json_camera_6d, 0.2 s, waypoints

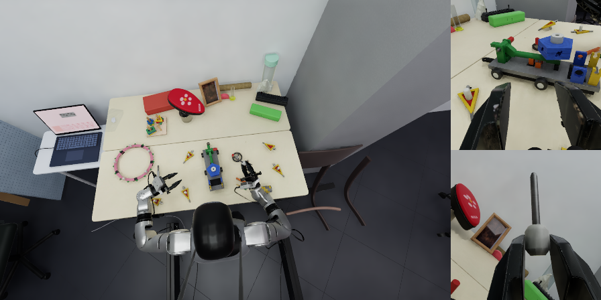R 92 65 872, -44 -89 -12, 74 -28 -61, 20. L -234 135 891, 82 -47 33, 57 76 -32, 37. Camera 994, -2 -38 -93
{"right": {"position": [0.092, 0.065, 0.872], "rotation": [-0.509, 0.363, -0.780, 0.738, -0.282, -0.613], "gripper": 0.020}, "left": {"position": [-0.234, 0.135, 0.891], "rotation": [0.101, -0.449, -0.888, 0.569, 0.758, -0.319], "gripper": 0.037}}

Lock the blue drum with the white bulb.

{"right": {"position": [0.079, 0.067, 0.867], "rotation": [-0.506, 0.532, -0.679, 0.644, -0.290, -0.708], "gripper": 0.000}, "left": {"position": [-0.234, 0.135, 0.891], "rotation": [0.102, -0.449, -0.888, 0.569, 0.758, -0.318], "gripper": 0.038}}
